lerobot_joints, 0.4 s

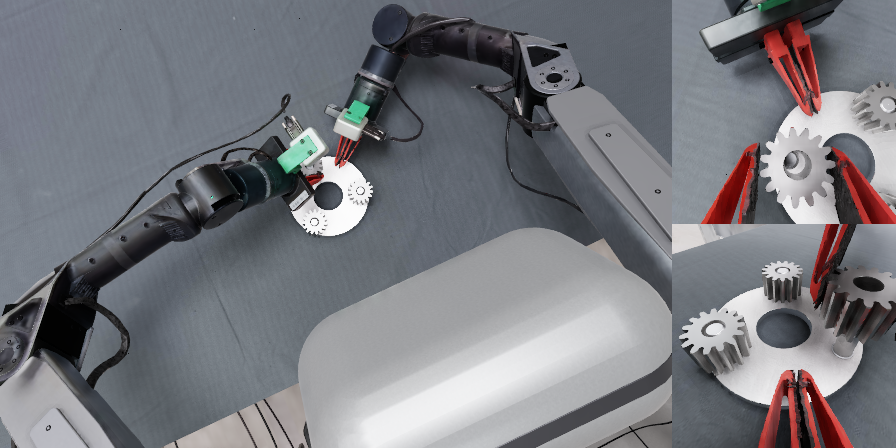R joints 11 167 -136 49 -81 -115, 397 -62 16, -55 72 -42, 79 61 2, 0. L joints -13 153 -74 28 44 1, 403 -9 54, 9 -64 -76, -99 -14 0, 42. Camera 201 46 900, 12 -6 -99, -44 -90 0
{"right_j1.pos": 10.6, "right_j2.pos": 167.1, "right_j3.pos": -136.5, "right_j4.pos": 49.1, "right_j5.pos": -81.4, "right_j6.pos": -115.1, "right_grip.pos": 0, "left_j1.pos": -13.1, "left_j2.pos": 152.6, "left_j3.pos": -74.3, "left_j4.pos": 27.8, "left_j5.pos": 44.0, "left_j6.pos": 1.4, "left_grip.pos": 43}

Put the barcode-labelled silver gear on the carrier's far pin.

{"right_j1.pos": 10.5, "right_j2.pos": 166.5, "right_j3.pos": -135.8, "right_j4.pos": 48.2, "right_j5.pos": -80.7, "right_j6.pos": -114.3, "right_grip.pos": 0, "left_j1.pos": -12.4, "left_j2.pos": 153.0, "left_j3.pos": -75.5, "left_j4.pos": 27.9, "left_j5.pos": 43.6, "left_j6.pos": 2.5, "left_grip.pos": 29}
